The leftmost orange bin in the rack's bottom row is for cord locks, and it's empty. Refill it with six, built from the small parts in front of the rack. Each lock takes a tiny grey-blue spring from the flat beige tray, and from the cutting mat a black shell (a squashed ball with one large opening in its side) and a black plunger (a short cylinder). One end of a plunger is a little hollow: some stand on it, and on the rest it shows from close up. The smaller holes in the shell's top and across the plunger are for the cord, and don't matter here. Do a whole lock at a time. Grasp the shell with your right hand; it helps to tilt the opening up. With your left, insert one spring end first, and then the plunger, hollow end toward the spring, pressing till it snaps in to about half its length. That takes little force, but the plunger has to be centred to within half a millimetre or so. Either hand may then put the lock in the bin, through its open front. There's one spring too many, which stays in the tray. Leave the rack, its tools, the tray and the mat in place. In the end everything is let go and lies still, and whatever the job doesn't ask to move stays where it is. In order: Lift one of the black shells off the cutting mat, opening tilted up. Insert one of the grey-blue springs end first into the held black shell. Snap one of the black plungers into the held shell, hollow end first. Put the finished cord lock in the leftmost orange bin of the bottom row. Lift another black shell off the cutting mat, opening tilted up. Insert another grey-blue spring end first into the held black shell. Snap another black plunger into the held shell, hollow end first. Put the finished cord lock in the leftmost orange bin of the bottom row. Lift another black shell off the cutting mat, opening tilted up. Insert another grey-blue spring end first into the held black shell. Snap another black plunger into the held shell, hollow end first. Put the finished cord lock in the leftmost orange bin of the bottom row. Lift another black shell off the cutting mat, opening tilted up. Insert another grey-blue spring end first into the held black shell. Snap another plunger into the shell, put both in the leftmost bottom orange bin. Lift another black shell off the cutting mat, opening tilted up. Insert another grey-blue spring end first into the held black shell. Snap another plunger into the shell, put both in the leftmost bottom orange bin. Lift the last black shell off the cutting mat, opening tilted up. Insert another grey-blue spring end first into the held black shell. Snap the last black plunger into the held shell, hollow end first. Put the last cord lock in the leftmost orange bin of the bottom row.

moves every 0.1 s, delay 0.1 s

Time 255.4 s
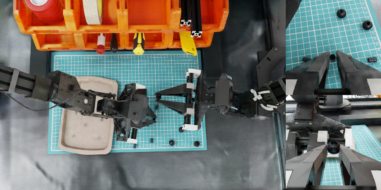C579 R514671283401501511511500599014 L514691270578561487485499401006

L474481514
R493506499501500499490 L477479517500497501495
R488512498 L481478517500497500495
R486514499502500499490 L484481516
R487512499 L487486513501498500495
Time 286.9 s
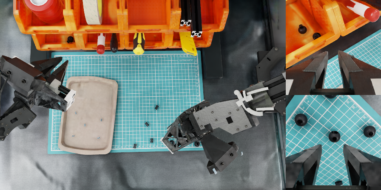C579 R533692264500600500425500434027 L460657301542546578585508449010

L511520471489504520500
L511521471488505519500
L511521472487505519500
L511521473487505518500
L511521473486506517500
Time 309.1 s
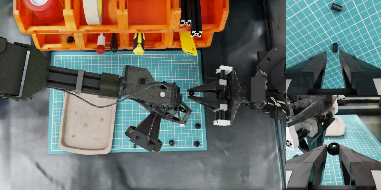C579 R535675286401500510510499599014 L517693278498600500412498547013

hold
L498505500
L497509499
L496510499
L497510498
L498507499
L498507500
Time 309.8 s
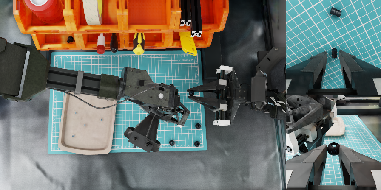C579 R535675286401500510510499599014 L516696277499600500412499547013

L498509501
L498511500
L498509500
L498508501
L498507501
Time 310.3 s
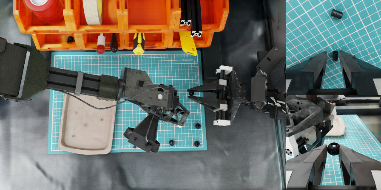C579 R535675286401500510510499599014 L516697277500600500412500547013

L497507501
L497507501
L497507501
L498506501
L499505501
L499505500
L498505500
L499504500
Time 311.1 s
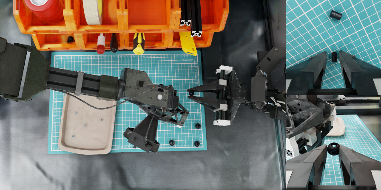C579 R535674286401500510510499599014 L516698277499600500412499547013

L499504501
L500502500
hold
hold
hold
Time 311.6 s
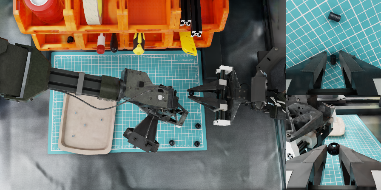C579 R535674286401500510510499599014 L515699277498600500412498547013

hold
L500499500500501500486
L500499500500501500486
L500500500500501500495
L500499500500500500495
L500499500500500500495
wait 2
L501493490499499495495
L502487480498498492495
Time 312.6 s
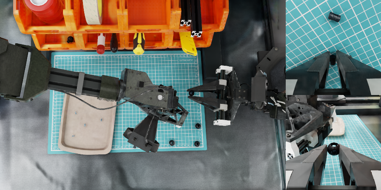C579 R535674286401500510510499599014 L515699277498600500412498547005

L502480470497496488495
L501475463496494486495
L499476466495489485495
L497481472494485486495
L497484475492483487495
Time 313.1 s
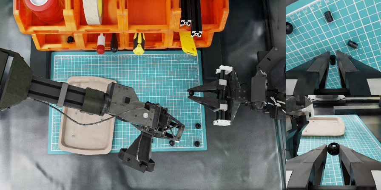C579 R535674286401500510510499599014 L515694264515599497408515536005

L497486476491483487495
L497485476489483487495
L496485476489483487495
L496485475488483487495
L496486474487484488495
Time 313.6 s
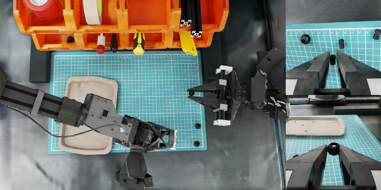C579 R535674286401500510510499599014 L513691254533594490406534507005

L495486478486485488495
L495486483485485488495
L496485490484486488495
L496486495484486488495
L495485499484486488495
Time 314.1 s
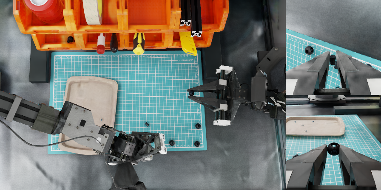C579 R535674286401500510510499599014 L511688246551584482415546476005

L494485500484486488495
L494486501483487489495
L493486500483488489495
L493486500483489489495
L493487500483490489495
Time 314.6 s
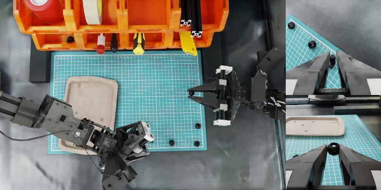C579 R535674286401500510510499599014 L508684246567570475430548447005

L494487504482488489495
L494487508479486490495
L493486517480486489495
L491487526482487489495
R485503498499501500490 L492488536486488489495
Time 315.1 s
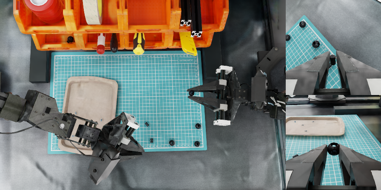C579 R535674286401500510510499599014 L506680247579554471446540426005

R471506496498502500490 L494490541489488490495
R461507495496503501490 L494491540490489491495
R457506495497503501490 L493491539491489491495
R456507494 L493491539491489490495
R456507494500501499490 L493492539491490490495
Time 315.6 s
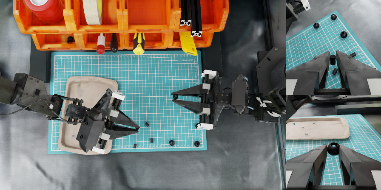C579 R524677283401501512512501599014 L503676264591535479467532411005

R457506494 L493494537491490491495
R461505494501499500490 L494495532492492492495
R466503495 L495498526493493493495
R471501496501499500490 L495500521494495495495
R476500497 L495505517495496497495
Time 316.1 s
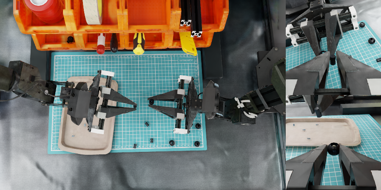C579 R509681281401504511511499599014 L502671276597520487483524404005

R483498499 L500507512492496496495
R489496500 L504508508489497494495
R492495500 L506508505488498493495
R493496501 L508505505489498493495
R494496501 L508504503490499493495
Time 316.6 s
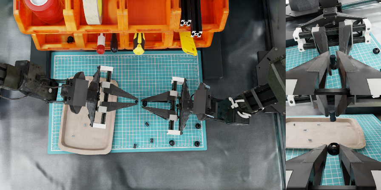C579 R505682280401505511511498599014 L503672279599510489488511401005

R494495501 L509504503491499493495
R496496501 L508504503491499493495
R497497501 L505504503494499496495
R498497500 L502503503497499498495
R499498499 L500505503
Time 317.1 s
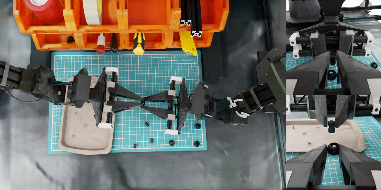C579 R504681280401503511511499599014 L506672279599500490490500401005

L499504503
L499504503
L499504503
L499504503
L500503503
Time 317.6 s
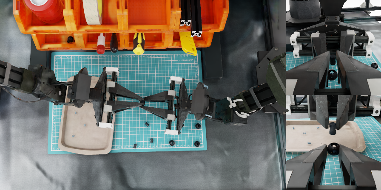C579 R504681280401504511511499599014 L506672279599499490490500401005

L500502502
hold
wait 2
L500504498
L501506498
L501506498
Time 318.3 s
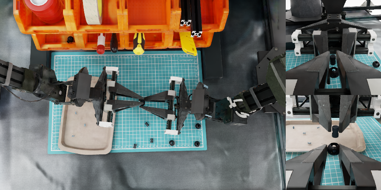C579 R504681280401504511511499599014 L506673280600499490490500400005

L502504498
L501504498
L501503498
L501503498
L500503498
